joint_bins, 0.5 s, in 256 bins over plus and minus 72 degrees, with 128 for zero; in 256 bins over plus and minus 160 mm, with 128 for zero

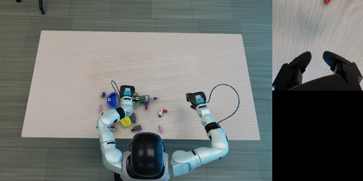R joints -59 -85 72 8 -3 1 -9, 321 -264 147, 0 2 -100, 89 45 1, 24, tips -11 66 126, -10 97 124, -47 42 56. L joints -80 33 -93 19 -15 53 19, 377 98 75, 4 1 -100, 97 -25 4, 13, tips 10 70 125, 10 90 127, 46 40 54. Camera 59 57 1200, 30 0 -95, 3 -100 1

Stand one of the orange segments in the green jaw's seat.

128 128 128 128 128 128 128 79 128 128 128 128 128 128 128 128 128 125 134 119 133 138 97 126 0 128 128 128 128 128 128 128 128 128
